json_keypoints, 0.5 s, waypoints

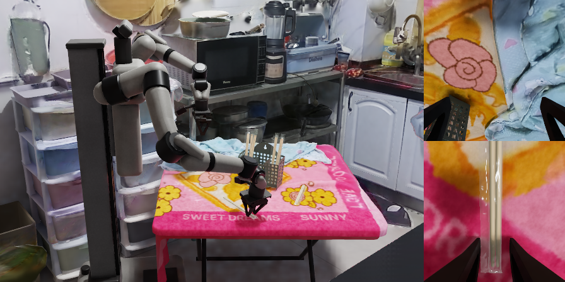R 418 -200 13, -11 23 -97, 90 43 0, 29. L 291 227 200, -1 1 -100, -1 100 1, 89. Camera 37 -1744 871, 14 93 -34, 99 -15 0
{"right": {"points": [431.7, -228.0, 128.9, 396.2, -210.5, 13.0, 440.6, -189.6, 13.0]}, "left": {"points": [291.6, 226.5, 320.4, 290.2, 281.9, 200.7, 291.1, 172.8, 200.0]}}

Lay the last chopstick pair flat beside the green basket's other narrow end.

{"right": {"points": [432.8, -228.5, 128.7, 411.2, -204.2, 12.8, 429.3, -195.8, 12.9]}, "left": {"points": [291.4, 226.0, 320.7, 289.8, 281.6, 201.2, 291.1, 172.6, 200.2]}}
